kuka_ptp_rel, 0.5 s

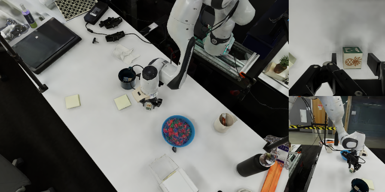R joints -15 35 9 -117 -10 152 -24, 585 -56 27, 0 0 -100, -44 90 0, 57. Camera 1008 279 1188, -35 -30 -89, -66 75 0

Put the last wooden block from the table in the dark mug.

PTP_REL {A1 0.06, A2 0.25, A3 -0.06, A4 0.23, A5 -0.07, A6 0.02, A7 0.05}
GRIP(12.0)
